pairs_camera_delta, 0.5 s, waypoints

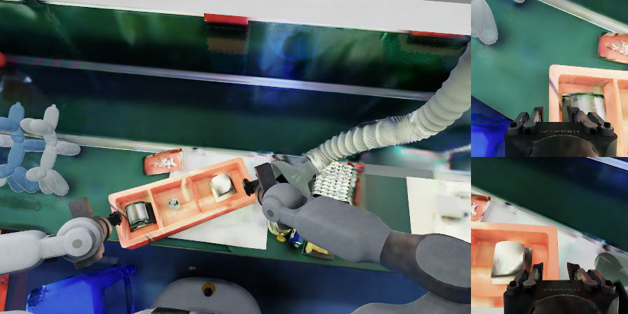R 50 67 1045, -20 -16 97, 93 -34 14, 37. L -386 189 997, -14 1 99, 93 -35 14, 37. Camera 1120, 0 -37 -93

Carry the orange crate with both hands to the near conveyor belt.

R: position x=-6 y=+11 z=+66 rotation rx=-0.3 ry=+0.0 rz=-0.1 grip=-1 | L: position x=-3 y=+22 z=+58 rotation rx=+5.0 ry=-2.4 rz=+0.6 grip=-1
